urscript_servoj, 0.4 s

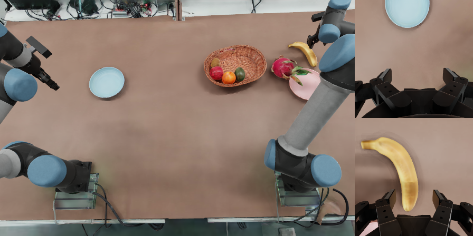R joints -203 -55 87 -129 -103 -31, 682 -730 107, 3 -25 -97, 12 -96 25, 60. L joints -203 -117 116 -90 -90 17, 333 530 341, 3 0 -100, -64 -77 -2, 85. Camera -101 4 1053, 36 3 -93, 0 -100 -3
servoj([-3.5440, -0.9628, 1.5108, -2.2464, -1.7904, -0.5444]) # right
rq_move(76) # right
servoj([-3.5479, -2.0417, 2.0231, -1.5730, -1.5628, 0.2891]) # left
rq_move(0) # left

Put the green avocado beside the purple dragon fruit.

servoj([-3.5432, -0.9677, 1.5097, -2.2444, -1.7932, -0.5435]) # right
